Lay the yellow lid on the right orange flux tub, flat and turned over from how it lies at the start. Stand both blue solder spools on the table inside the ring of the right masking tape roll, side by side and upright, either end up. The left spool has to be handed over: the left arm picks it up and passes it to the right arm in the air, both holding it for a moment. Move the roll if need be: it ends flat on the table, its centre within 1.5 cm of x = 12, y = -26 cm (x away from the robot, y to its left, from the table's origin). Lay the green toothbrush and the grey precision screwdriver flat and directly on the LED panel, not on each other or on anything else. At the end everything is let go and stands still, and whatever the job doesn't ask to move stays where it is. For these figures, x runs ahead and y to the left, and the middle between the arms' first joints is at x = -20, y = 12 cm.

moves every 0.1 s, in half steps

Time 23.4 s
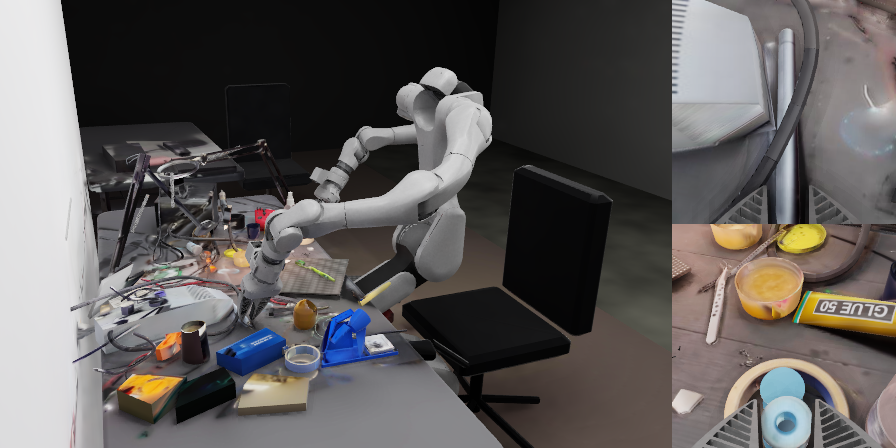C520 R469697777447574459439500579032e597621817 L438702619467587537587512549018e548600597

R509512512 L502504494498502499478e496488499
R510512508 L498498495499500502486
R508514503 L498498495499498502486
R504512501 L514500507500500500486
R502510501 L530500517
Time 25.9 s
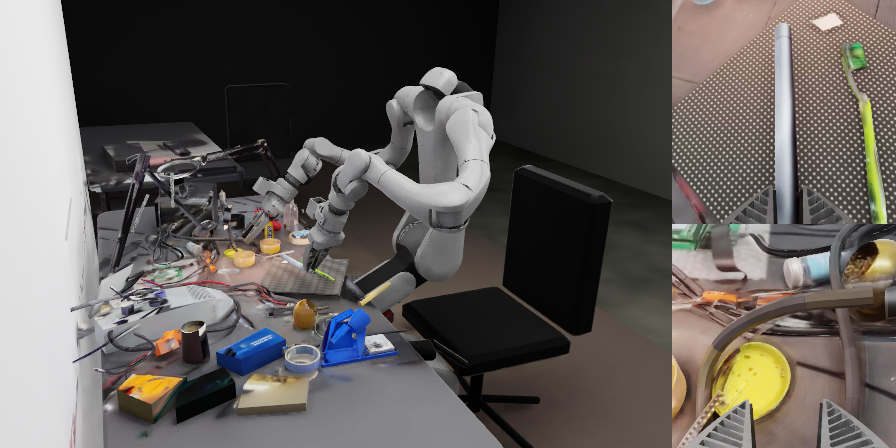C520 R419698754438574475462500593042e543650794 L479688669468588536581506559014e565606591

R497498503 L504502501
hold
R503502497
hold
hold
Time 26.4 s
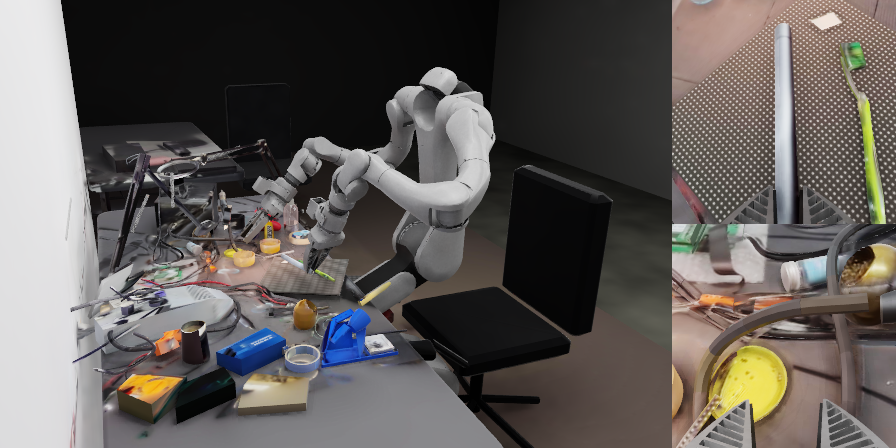C520 R419698755438574475462500593042e542649795 L479688669468588536581505559014e565605591

hold
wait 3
R485506495500500500489 L497512501
R467512490500500500489 L497524503
R449514488499500502484e462486510 L493532502
R441518487501500504490e460484511 L490536503
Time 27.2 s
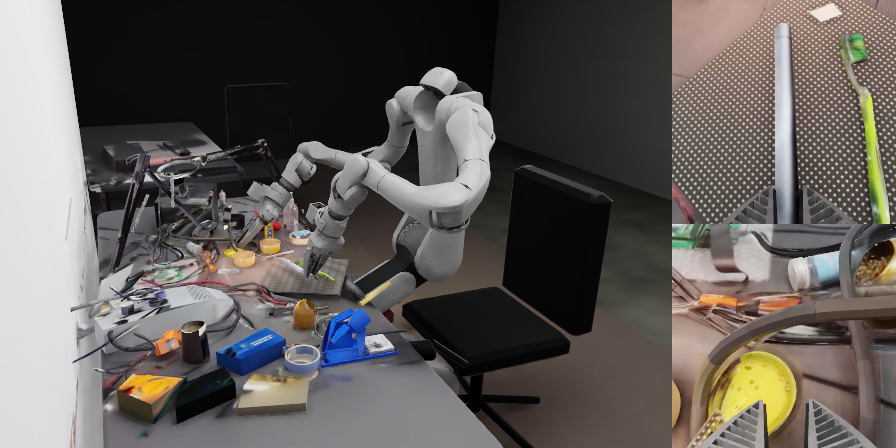C520 R415702752439575474462501592025e538648795 L479692670468588536581505559014e565606591

R453514496 L495530502e492490497
R465510498 L496522501e493482495
R478502501 L489504494
R489496502 L493498495
R495496502500500500481 L500500500500500500515
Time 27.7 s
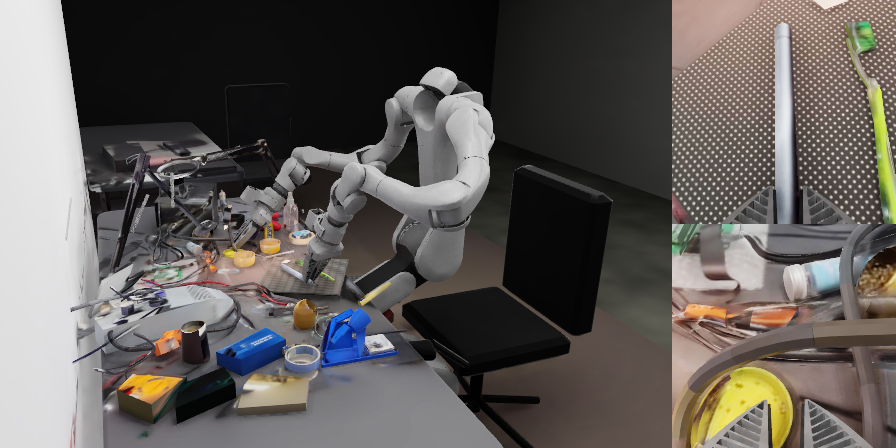C520 R409706750438574474462500592011e534647796 L478697670468588536581505559015e563605591

R495496502500500500481 L500500500500500500515
R496496501 L499498502500500500513
R496496501
R497498501
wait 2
L504478495
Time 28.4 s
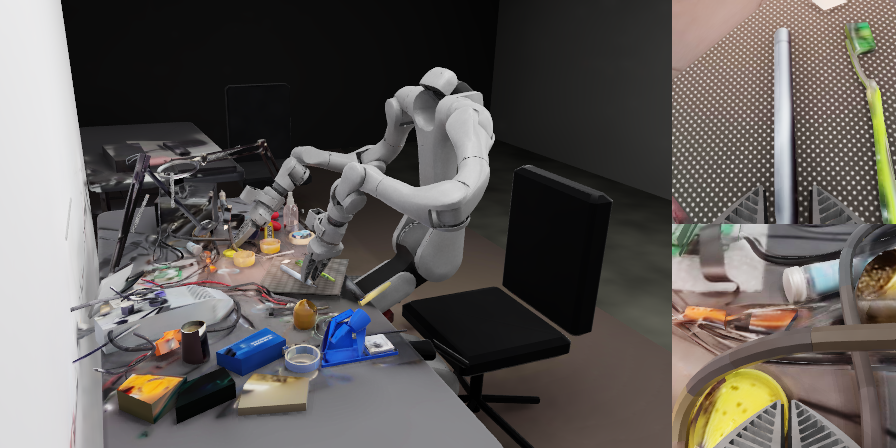C520 R409705750438574474462500592003e534647795 L478697670468588536581505559027e563605591

L506456494
R503496516e503486527 L493438519519498500508
R508492531e509480539 L484430545537498497508e522462480
R526478546 L474436567555498494517e522478487
R541462545 L456430574563496495514
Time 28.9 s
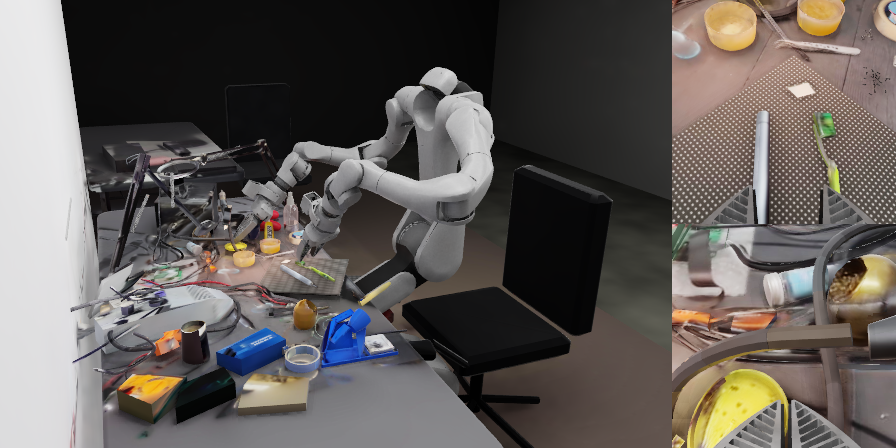C520 R411700757437573474462500593003e536644801 L475681681470574560580485558043e566600588

R568438529493502495498 L457436582569494493518
R585418518488506491498 L464440589571496492513
R580434491460518481498e529508498 L463442591571496492519
R568454469434528470498e527510495 L463440591569496491513
R559458477424536464498 L462438593569496491518
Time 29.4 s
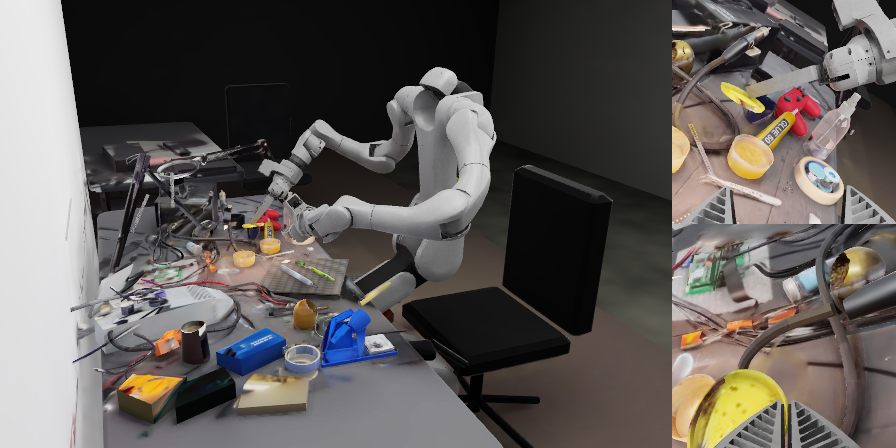C520 R426685756442572462473527592003e542645803 L466667701471533590576451542068e565611593

R558454476417538464498 L462436593571496492514
R558456476417540464498e583496524 L466442588567496492517
R558466481423538461498e599488532 L470448583562498493511
R559470483426536463498 L481462565546500495510
R558468481426536463498 L485474548531498496506
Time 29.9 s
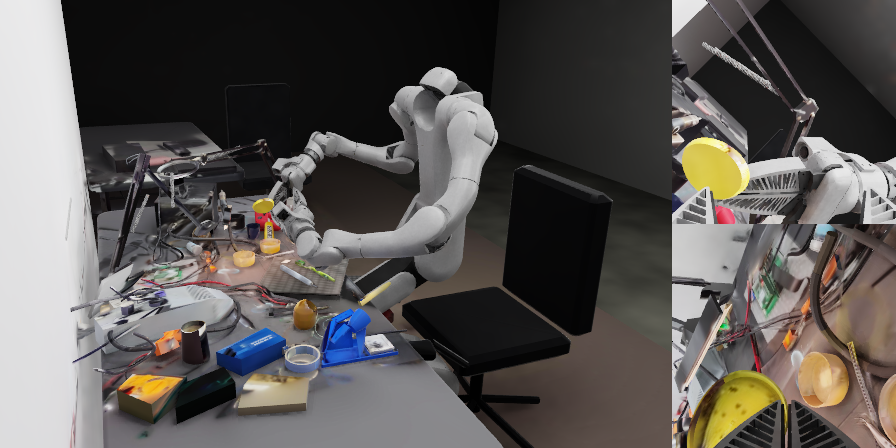C520 R443670745444548432520587545002e563646803 L457652722469482593571431510093e556630611

R559464479426536465498e617494483 L493484525516498497500
R556462480426536465498e623484476 L500496511507500498500
R558470481430532464498
R552472480435530468498
R537478486451524476498
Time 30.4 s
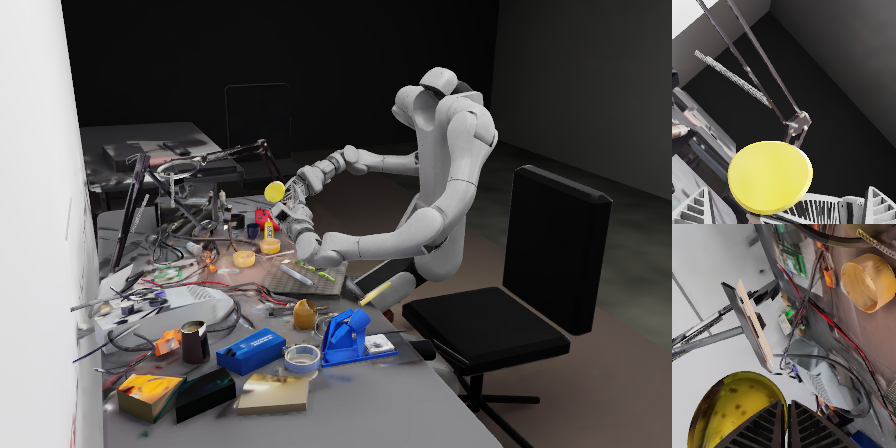C520 R454659738435522428547587484002e587645794 L456651724468478592571430507094e554632614

R527484491466516483498
R515490495482508491498
R507498498493504495498
hold
hold
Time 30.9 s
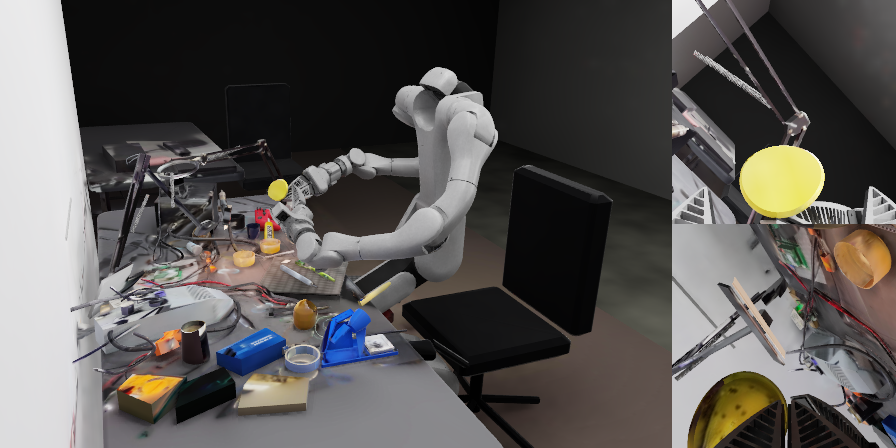C520 R457656737431517430551580468002e595643789 L457651724468477592571430507094e554632615

hold
hold
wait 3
L492498516
L484496533
L475490551499500502495
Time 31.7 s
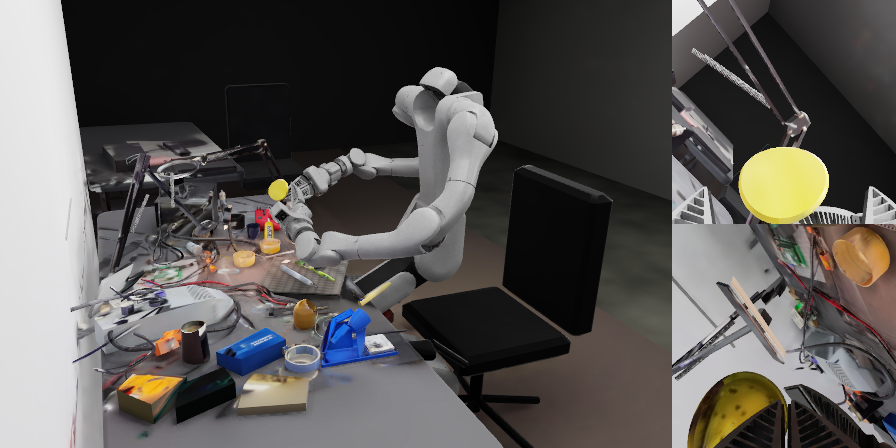C520 R457656737431516430552579468002e595643789 L455651728468476592570429506094e552632617

L468488559499502502495
L475488553
L481488542
L492496523497500501492
L497502508497500501492
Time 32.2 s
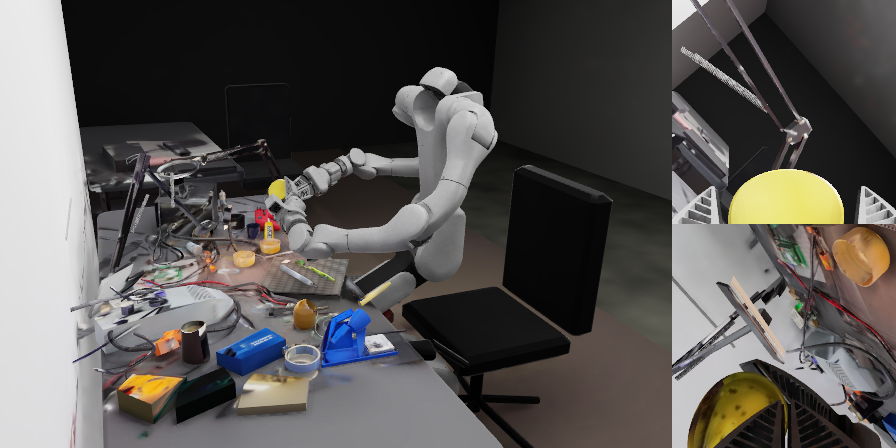C520 R457656737431516430552579468002e595643789 L451648738469476592570429505084e547632623

L497504501
hold
hold
hold
L500500500499500502474
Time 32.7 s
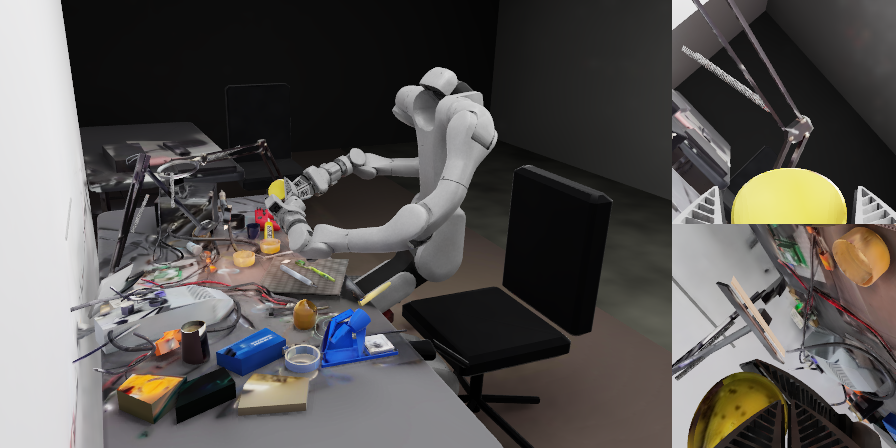C520 R457656737431516430552579468002e595643789 L451648738469476592571429505076e547632623

L500500500499500502474
L500502500500500500487
L500502500500500500487
L500500500500500500487
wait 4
R500500500500498500516
R500500500500498500516
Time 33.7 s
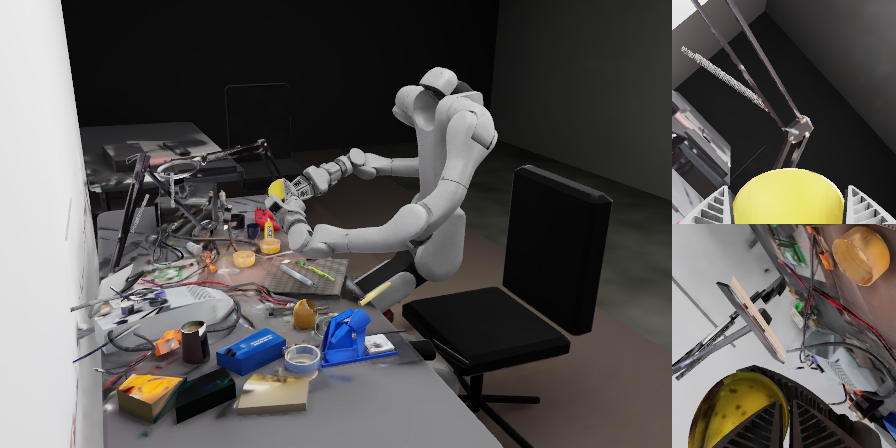C520 R457656737431516430552579468010e595643789 L451649738469476592571430505070e546632623

R500500500500500500513
hold
hold
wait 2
R510498512
R521496525
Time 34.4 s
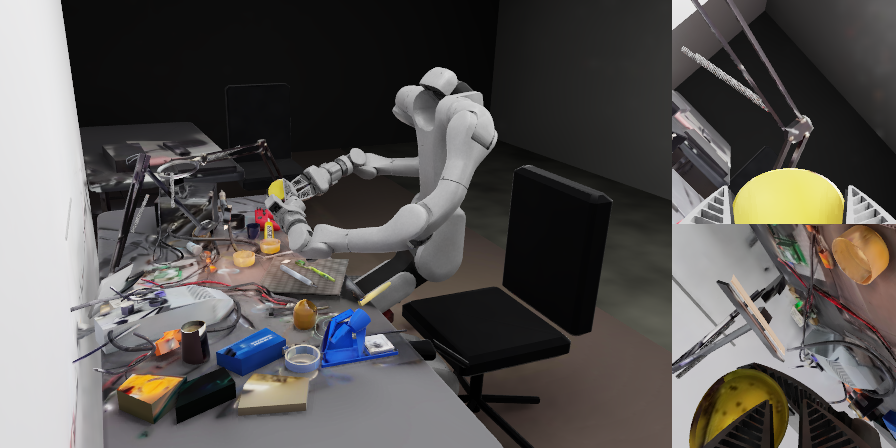C520 R458656738431516429552579468017e596642790 L451649738469476592571430505070e546632623

R535492549500500500507 L500512500490500503490
R546490568500500500506 L498524499481502506490
R544496578501500498515 L498540499464504511490
R538498582501500498513e535362651 L496554499451506512490
R529500566503500499512 L496560494443508516490
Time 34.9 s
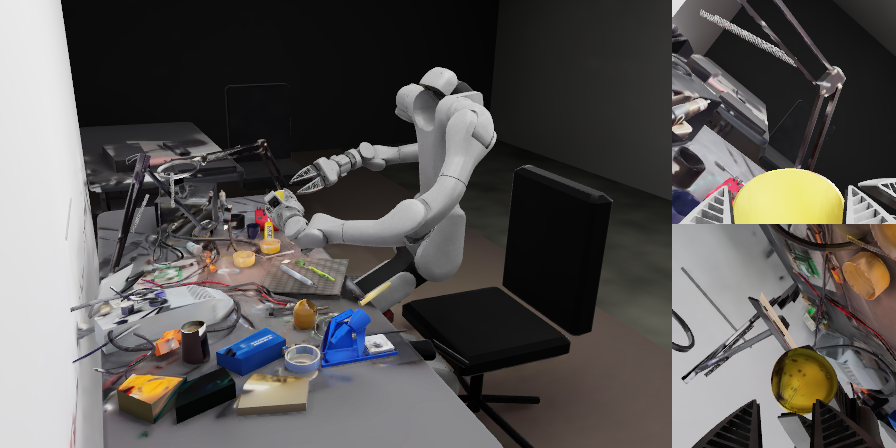C520 R465651755429513431548581466034e602628805 L450659738473501596576439522070e543626619

R534510548502494494507e464268700 L494568494436508517490
R529518521503492492500e451332629 L494568494436508519490
R523520502503494492500e466412560 L494564494436508519490
R512510496 L493566495436508519490
L492564497436510519490
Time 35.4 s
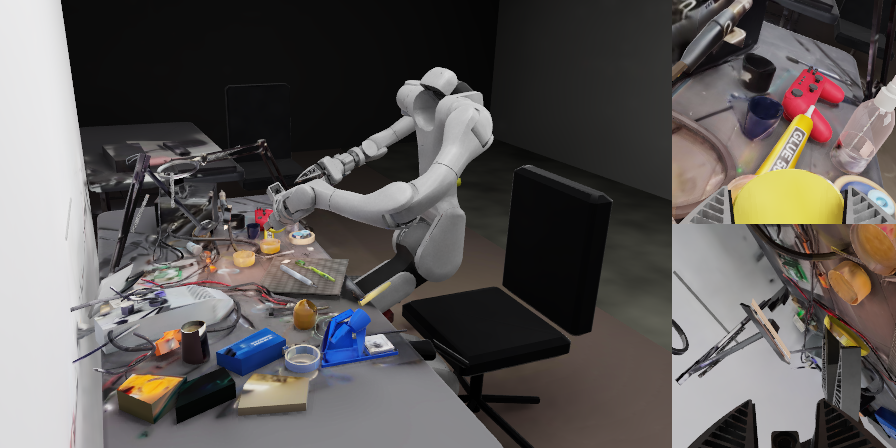C520 R470653759431516429552579468039e597600828 L449679736475551582585472544070e534613617

L494556500441508517490
R497496503 L493548502445508516490
R497496503 L497536503459508513490
L498520506473506509490
L497510501486502503490
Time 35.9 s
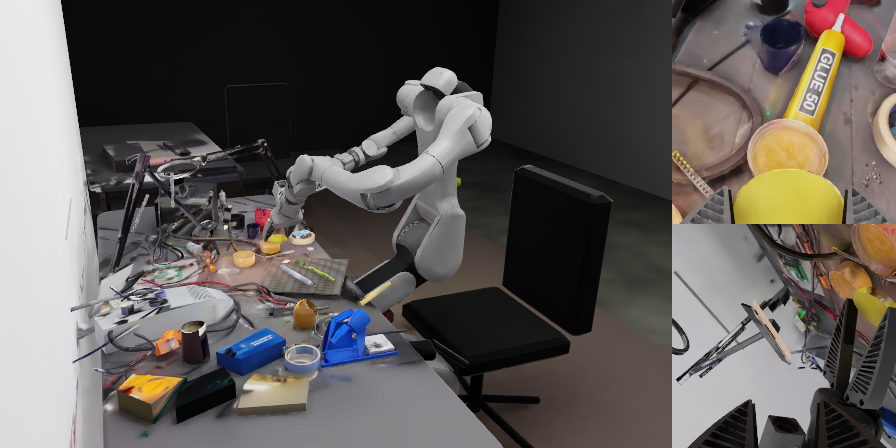C520 R470653759431516430551579468039e597600829 L448689736472575560590498544070e525605627

hold
L497500497
hold
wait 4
L493502514
L485502529
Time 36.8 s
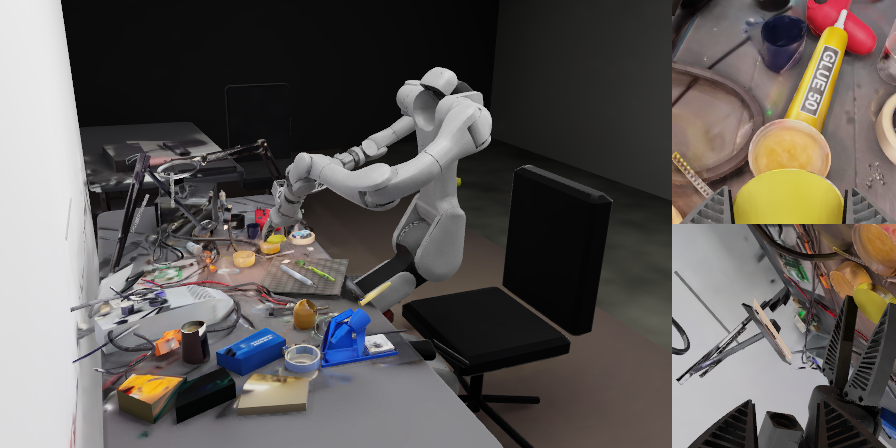C520 R469653759431516430551580468039e597600829 L447690737472576558589498545070e523604630

Re494492506 L476502549
Re494492506 L468500565
R503504499 L474506559
L481514546
L491520524
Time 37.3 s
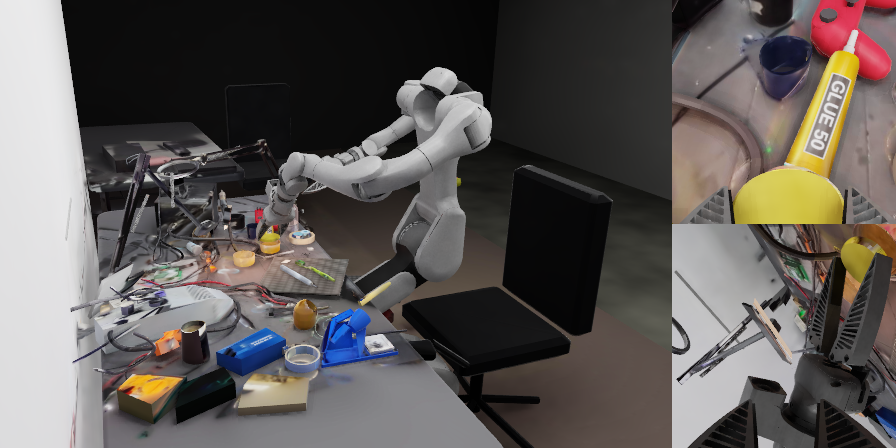C520 R469653759431516430551579468039e596599829 L441692747472576558589498545070e519603642

L498520512
L500514506
L504508506
L502502505502500501519
L503502503502500501519
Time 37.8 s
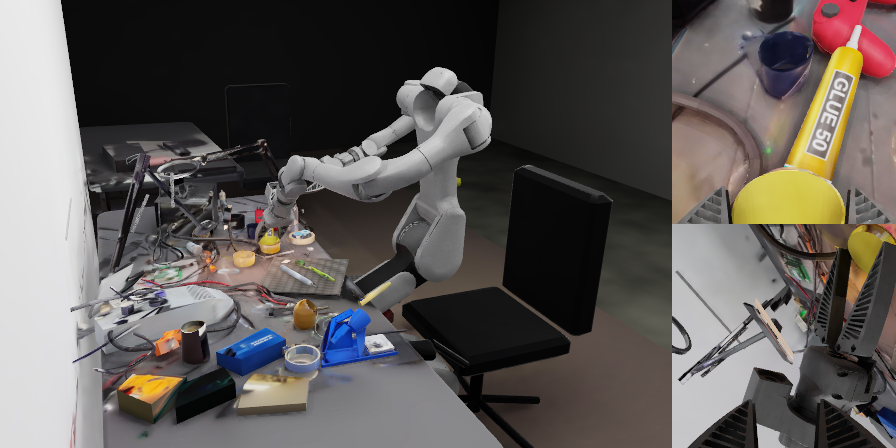C520 R469653759431516430551580467039e596599829 L440695748472576558589499545079e519603644

L503500503502500501514
L502498505
hold
hold
hold
L506482489
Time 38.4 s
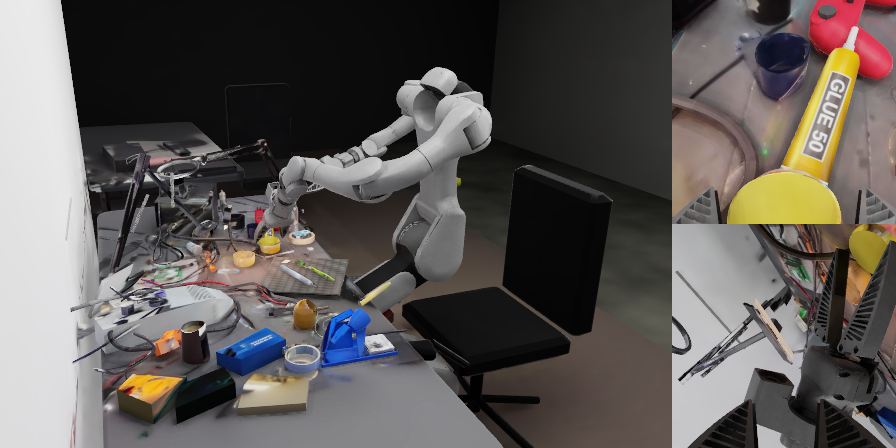C520 R469653759431516430551580467039e596599829 L441694749471575559589499545086e519604642

L512464479
L535448462
L554436451
L554450456
L548472466
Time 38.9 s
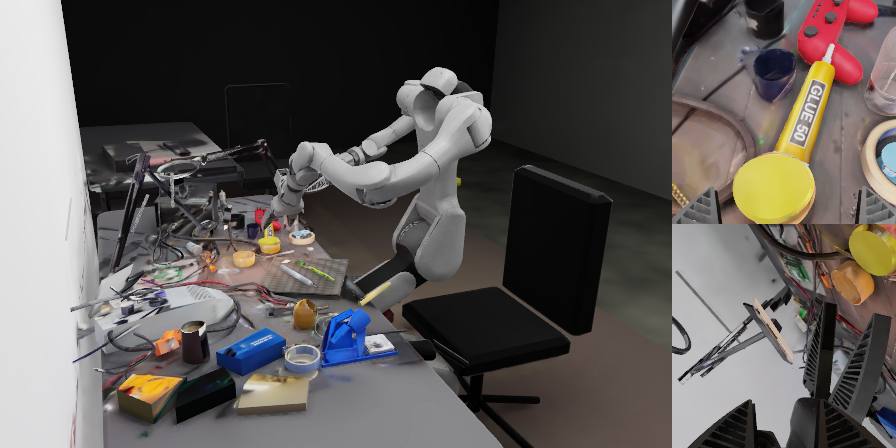C520 R469653759431516430551580468039e596599829 L449681740470575559589500545086e523604630

L530490481
L515502493
L507504498
L506502500
L506502500
L508502501
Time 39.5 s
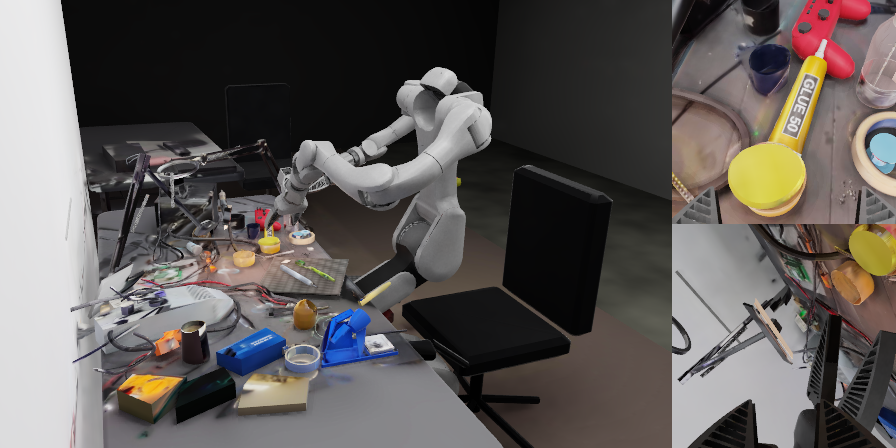C520 R469653759431516430551580468039e596599829 L451680739471575559589499545086e524604627

L504502499
hold
hold
hold
hold
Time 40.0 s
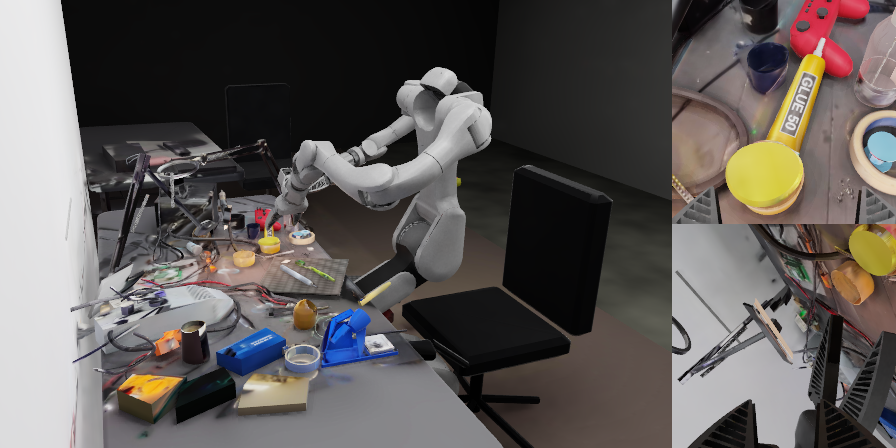C520 R469653759431516430551580468039e596599829 L452680739471576559589499545086e524604627

hold
hold
hold
hold
hold
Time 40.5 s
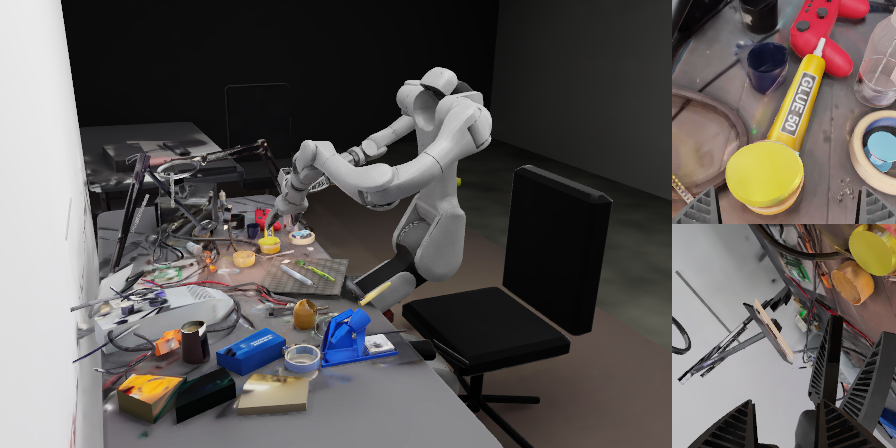C520 R469653759431516430551580468039e596599829 L452680739471576559589499545086e524604627

hold
hold
hold
hold
hold
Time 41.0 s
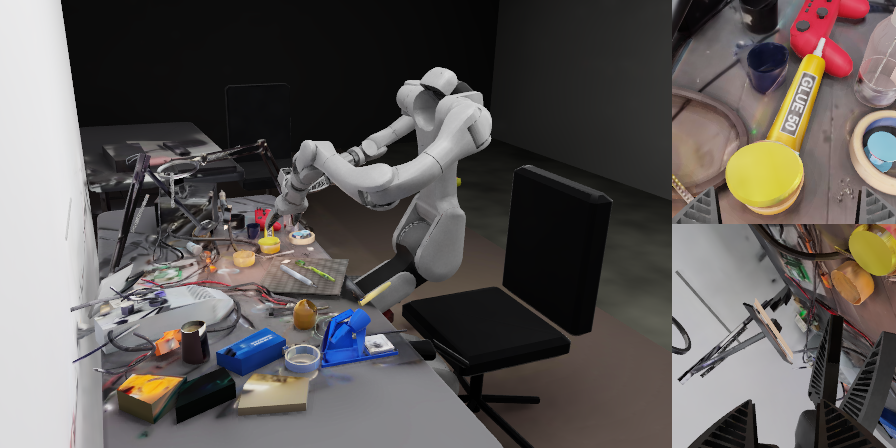C520 R469653759431516430551580468039e596599829 L452680739471576559589499545086e524604627

done
